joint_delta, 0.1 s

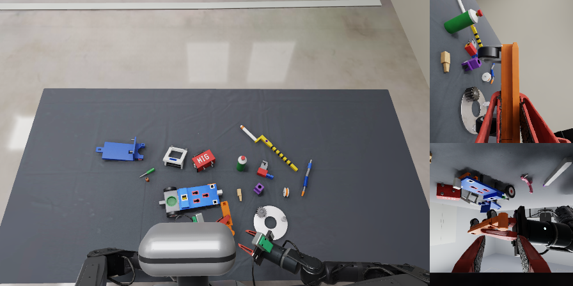R joints -13 98 -17 -109 -33 62, 209 -156 184, 49 77 -41, -84 54 0, 46. L joints 21 163 -45 130 63 -128, 284 -95 166, 69 -71 -11, -19 -33 92, 16. Camera 65 -30 1208, 45 -3 -89, -3 -100 2

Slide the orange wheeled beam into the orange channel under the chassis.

R500512499505488492499 L501500500502501500484
